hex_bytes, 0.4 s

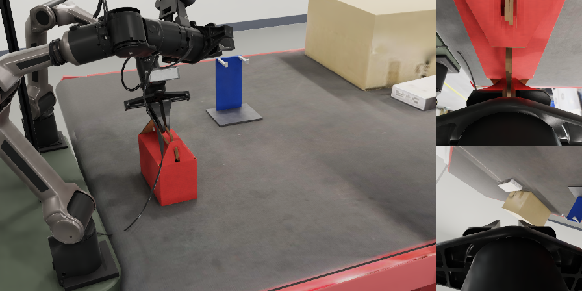R 7 279 924, 69 36 63, -71 50 49, 26. L -132 529 1099, 27 72 -64, 92 0 39, 5. Camera 692, 0 47 88, 100 0 0

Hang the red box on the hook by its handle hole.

7FC7F47FE8067F8804B1C77A92D6C4769849718FFF
